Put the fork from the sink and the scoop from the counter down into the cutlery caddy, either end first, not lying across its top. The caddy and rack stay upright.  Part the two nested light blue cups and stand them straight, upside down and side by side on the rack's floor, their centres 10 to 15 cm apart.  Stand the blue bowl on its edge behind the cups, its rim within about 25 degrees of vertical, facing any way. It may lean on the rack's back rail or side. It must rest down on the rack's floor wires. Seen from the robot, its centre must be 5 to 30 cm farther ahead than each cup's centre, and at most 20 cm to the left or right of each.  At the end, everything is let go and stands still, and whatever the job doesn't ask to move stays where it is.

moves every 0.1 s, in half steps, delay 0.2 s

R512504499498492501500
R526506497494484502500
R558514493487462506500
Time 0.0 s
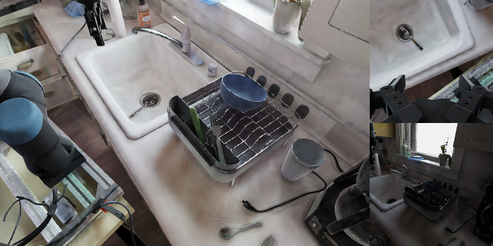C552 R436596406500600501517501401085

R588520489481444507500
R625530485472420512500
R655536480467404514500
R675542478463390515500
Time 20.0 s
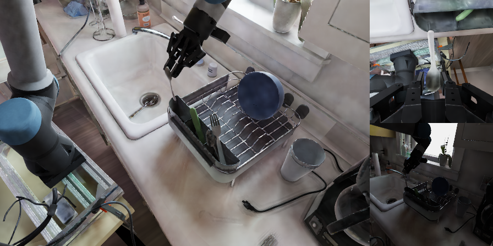C552 R491599371446569451558488420026

hold
R500510500
R502520499
R506544498
R510566497500502500490
R513590496498504499490
R515610496
R517616493
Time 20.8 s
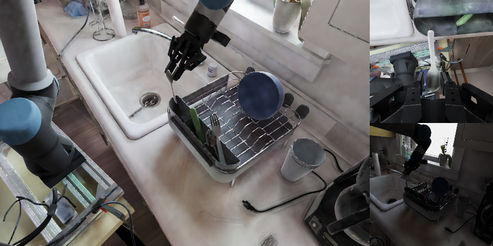C552 R492606371447569451558488419026

R517616493
R515600494
R511586495
R508564493
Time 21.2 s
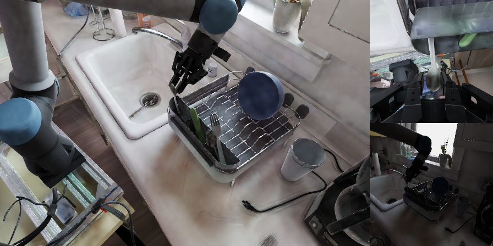C552 R494618371446569451557487419026

R505546494
R503530495498502501516
R501518496498502501516
R501512496498502501516
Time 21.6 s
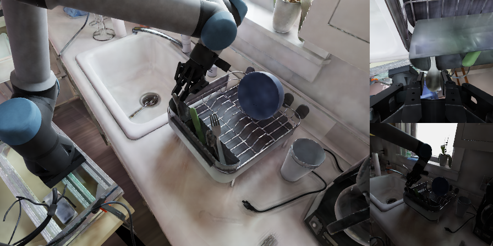C552 R495625370446569451557487419026

R499506496498500501516
R499504496498500501516
R499504496
R499502496
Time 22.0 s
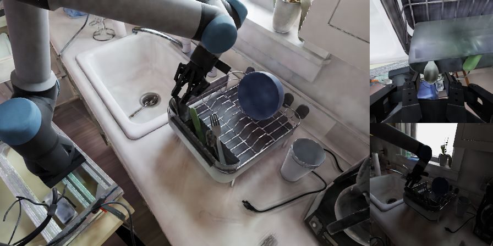C552 R495626370446569451556486419042

hold
hold
hold
hold
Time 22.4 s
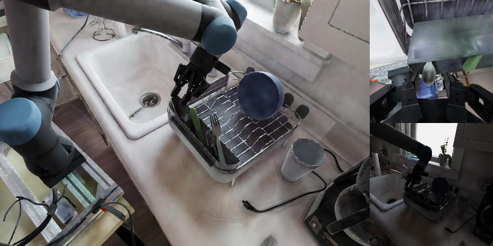C552 R495626370446568451556486419042

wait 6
R503488503
R506478507
R520454505505500496500
R530434504508498493500
R550414487521494479515
R568400470531492470515
R587398441545488454532
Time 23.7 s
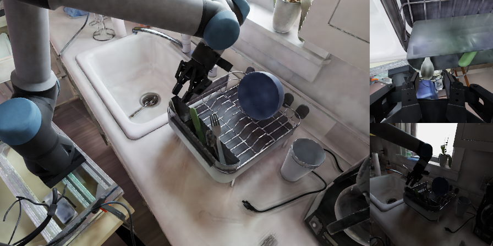C552 R497621370447570452557487419042

R601398417556486442532
R612416399564484434536
R618432384569482430528
R625460376571482429521
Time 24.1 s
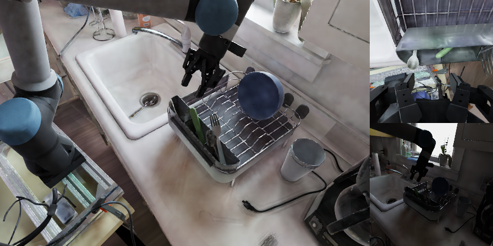C552 R510609361467589469559493419069

R629484371573480427511
R632506366573480427506
R633522363573480427500
R635530361573480427500
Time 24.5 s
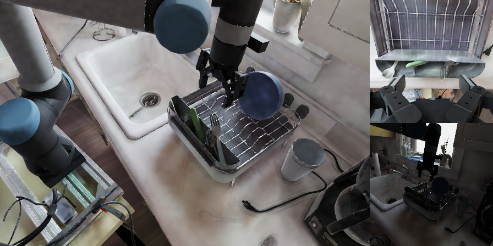C552 R523607348493600494563500422085

R635534361571480427500
R636546367571482429500
R634556374570482432500
R633578391568484434500
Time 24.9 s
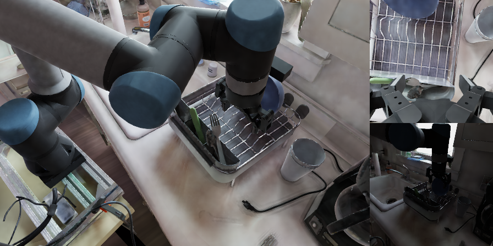C552 R542611330524593529570504429085

R630598404565484437500
R630622425562484440500
R628640440560486443500
R620642453553488447500
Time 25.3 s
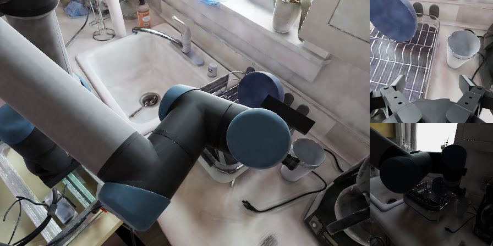C552 R558623319543572554576504435085

R612638461549488453500
R589614470539492462500
R571592477531494470500
R546560485522496481500
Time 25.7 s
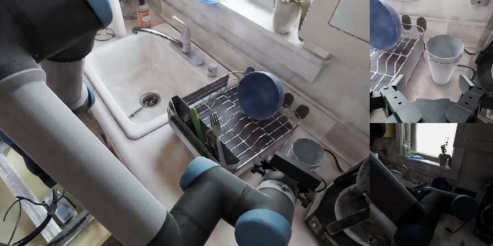C552 R571639314552550570580501440085

R528538490513498488500
R515520494507498494500
R507510496
R503506497
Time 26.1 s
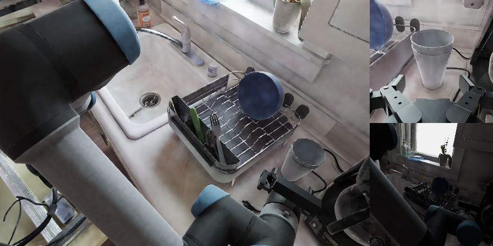C552 R575644313554542573580500441085

R501504498
R502502499
hold
hold
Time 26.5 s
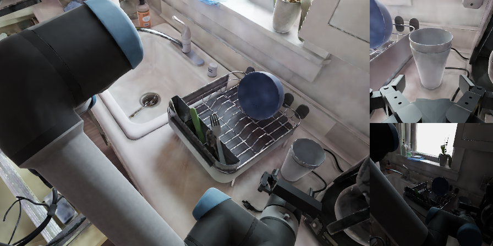C552 R576645312554541574581500441085

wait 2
R505504509
R509510516
R523522535
R532532553
R545542570
R553548582
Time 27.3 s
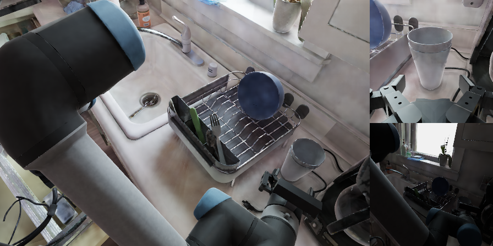C552 R578647316554541574581500441085

R553546582
R552544579
R542536565
R533528551
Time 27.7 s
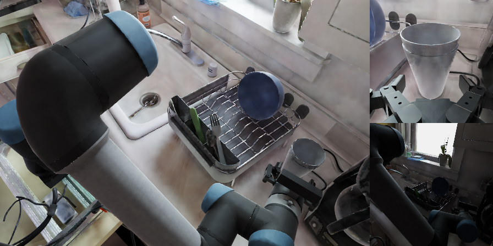C552 R584652325554541574581500441085

R523518535
R512512521
R506506513500500500460
R502504508500500500460
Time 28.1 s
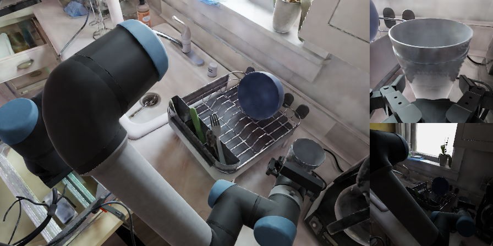C552 R588655329554541574581500441085

R502502506500500500460
R502502506
R501500504500500500460
R501500504500500500460
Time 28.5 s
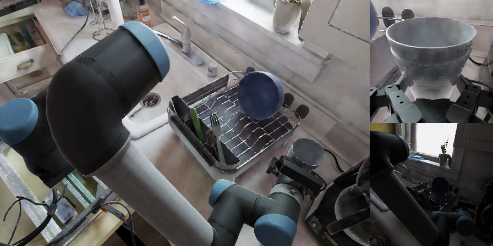C552 R588655330554541574580500441071

R501500502500500500460
R500500500500500500460
hold
hold
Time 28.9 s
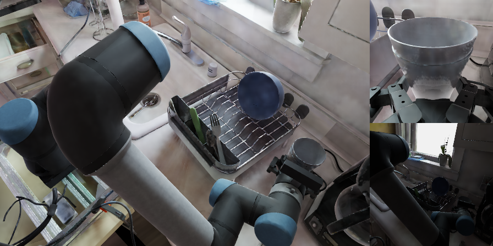C552 R588655330554541574581500441071

R496492495
R493482492498500501490
R478462475492494502490
R463444459484492503490
R435428427470482505490
R411416403459476508490
R386416379445466510490
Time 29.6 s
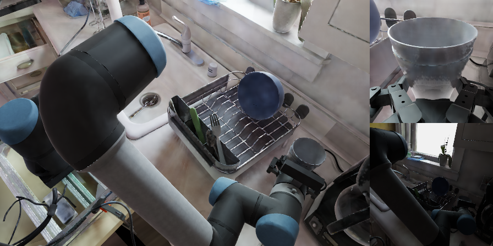C552 R584651326551546573583498444071

R365418364436460510490
R349430359428454510490
R336442358422450510490
R327460365415446510490
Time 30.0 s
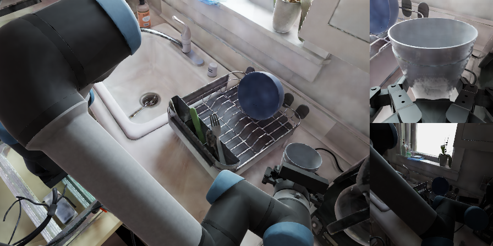C552 R572644313540563567589491456071

R321476371411442509490
R315492381407440510490
R311502388405440509490
R313520407405442509490
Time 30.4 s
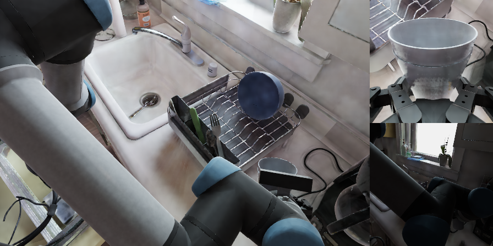C552 R552640297523585548597483482071

R314534425405446509490
R318558453407452508490
R323576478406456506490
R344584500416464506490
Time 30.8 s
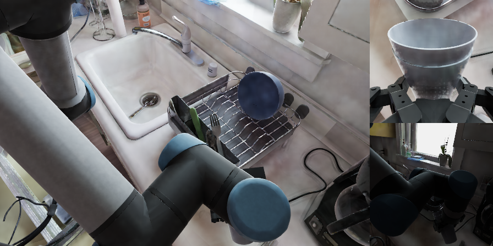C552 R527646286511599511598487515071

R362588513424470505490
R394576516445478504490
R423564514459484502490
R451546510475490501490
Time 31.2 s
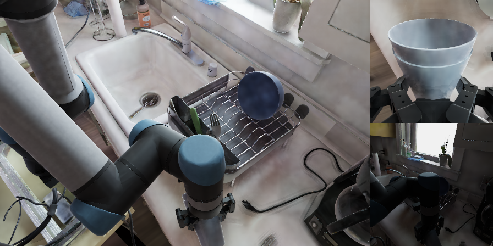C552 R512656286509598483595496530071

R471534506485494500490
R485522504492498500514
R490512503496500499514
R494506502498500501514
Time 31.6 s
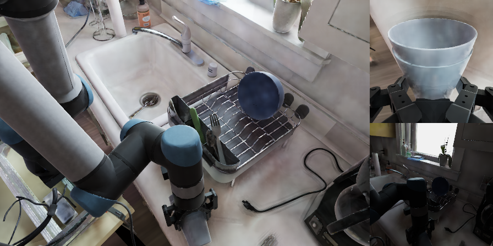C552 R506661287510596473594500534071

R496502501500500500514
R496502501500500500514
hold
hold
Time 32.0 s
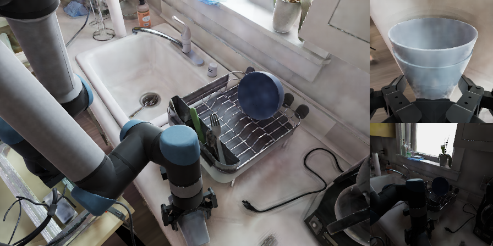C552 R506662287510596472594500534085

hold
hold
hold
hold
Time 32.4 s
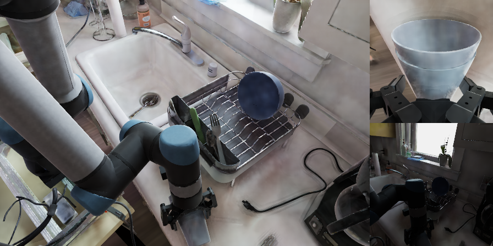C552 R505662288510596473594500534085

hold
R501498498507500502500
R503498497516500506500
R505500496535500513500
R507500494551500518500
R506500492572500525500
R507500490588500531500
R507500490600500536500
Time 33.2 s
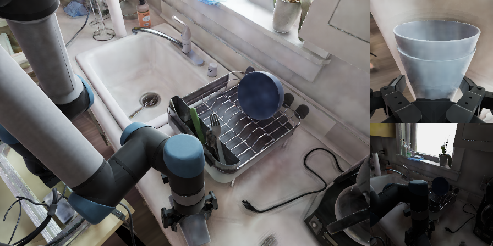C552 R506663287504599488594501534085

R507498490607502538500
R507496490612502540500
R507494488614502540500
R507494488614502540500
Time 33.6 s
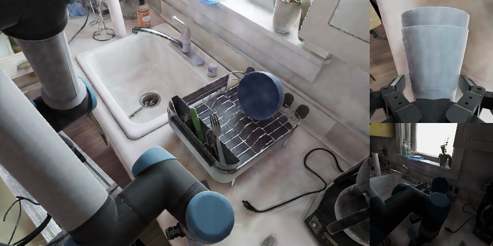C552 R507664286487593534594501535085

R509494487614502540500
R509494487605502538500
R509494487598502536500
R507496488579502529500
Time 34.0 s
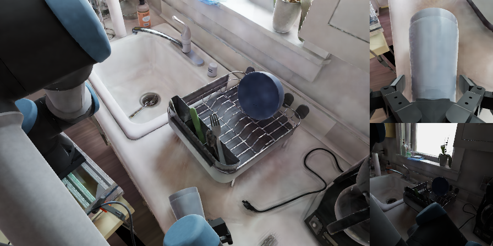C552 R507663285474568568594500535085

R505496490563500523500
R504498493542500515487
R503498495526500509487
R503500497514500504460
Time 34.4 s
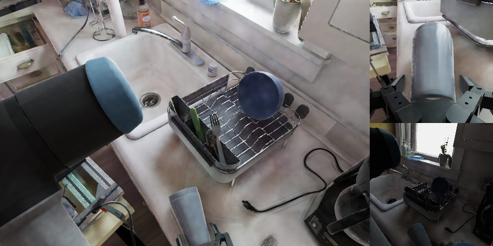C552 R508662284468540586594500535085

R501502498507500502460
R501496502496500499460
R499490504489500497460
R497474511472500489460
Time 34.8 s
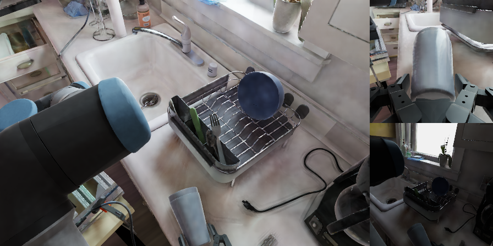C552 R508662283468535588594500535063

R495458518456500486460
R491440528439500478460
R488426537423500472460
R483420549414500469490
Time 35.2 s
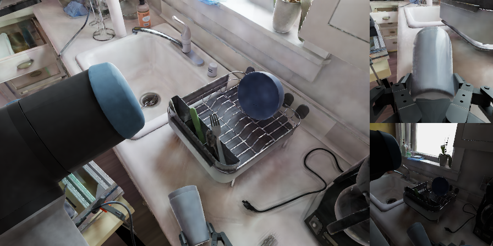C552 R507658285470550581594500534063

R481418556409500466490
R477422565406500465490
R475428572405500465490
R471436579405500465490
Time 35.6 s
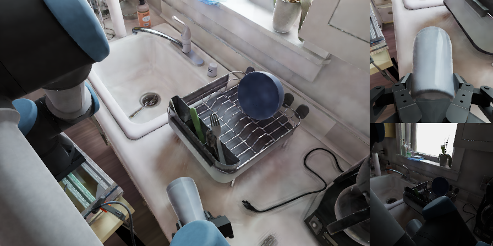C552 R505649291479579558594500534063

R468444584405500465490
R467454589404500463490
R467462593404500463490
R465474595404500463490
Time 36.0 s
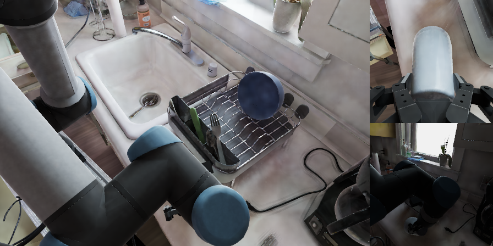C552 R502643301491597522594501535063

R463482596406500463490
R466492591411500465490
R468496584417500466490
R474498568433500471490
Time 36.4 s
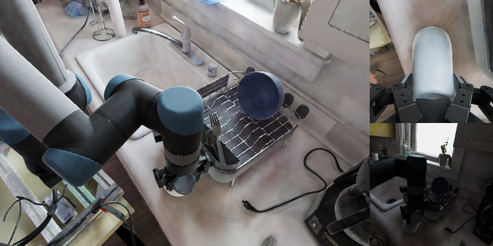C552 R498642312505598483594502535063

R478498554448500478490
R483498536466502485490
R490498524480502489490
R494498514490500495490
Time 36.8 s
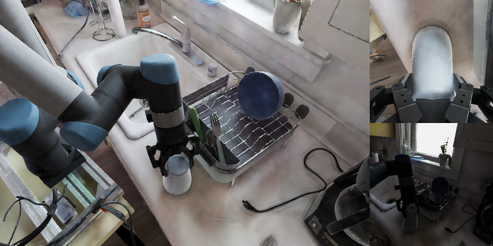C552 R496642318513591461594501535063

R496498507495500497490
R497498505
hold
hold
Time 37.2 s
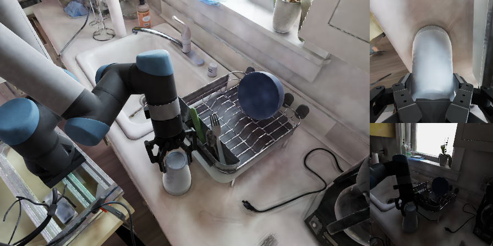C552 R495642320515589458594500535063

hold
hold
hold
hold
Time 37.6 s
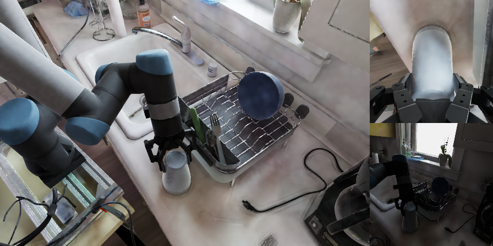C552 R495641320515589457594500535063

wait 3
R499488498
R500474500
R502438499
R502406499
R508366498501504502490
R512336499499510504490
R529322500498522509490
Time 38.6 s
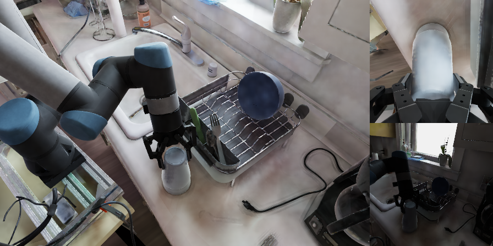C552 R495634320515589457594501534063

R546316499498534513490
R581332506495550510490
R609348510492560507490
R647378518488566495490
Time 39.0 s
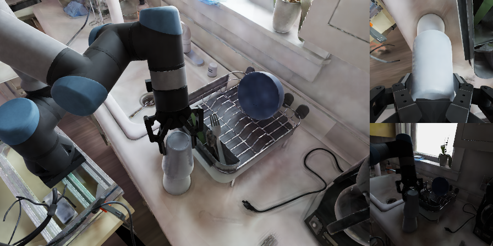C552 R499613320507589456597504525063

R674404525485566484490
R684438538485564477490
R687464550488562472490
R665508573499558473490
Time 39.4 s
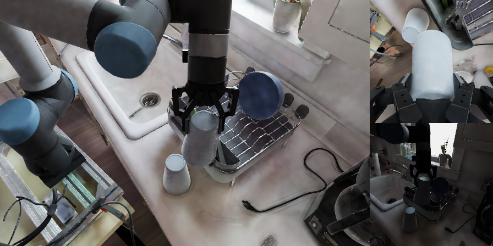C552 R516598322497587451600502497063

R641544590507556475490
R596588610515548485490
R560622622519542494490
R521646617516532506490
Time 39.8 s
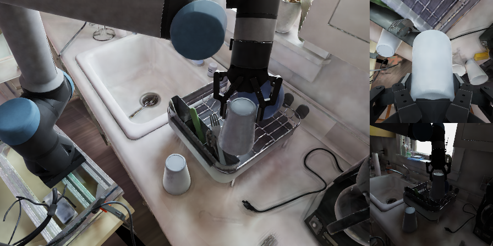C552 R536601332494588453595491471063

R494662610510524514490
R481658587505516517490
R474652568501508516490
R479628543498504513490
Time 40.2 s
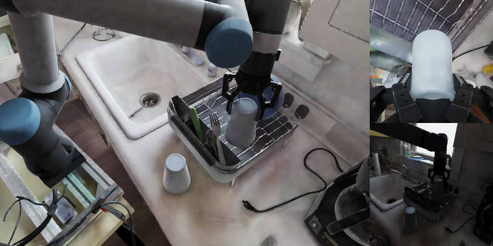C552 R538616344487590459592495461063

R485606527498502509490
R490576515500502506490
R494554508
R497536505
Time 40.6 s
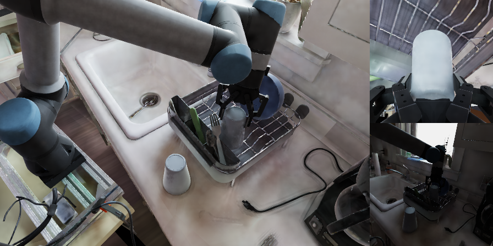C552 R536630349482589458591499459063

R499524502
R499516502
R499512502
R499510502
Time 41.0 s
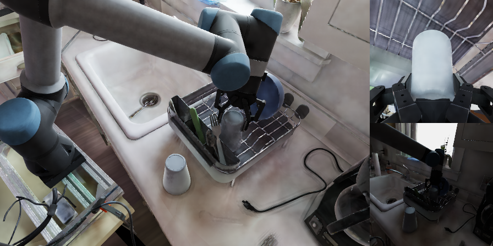C552 R535633349481589459591500459063

R501508502
R501506502
hold
hold
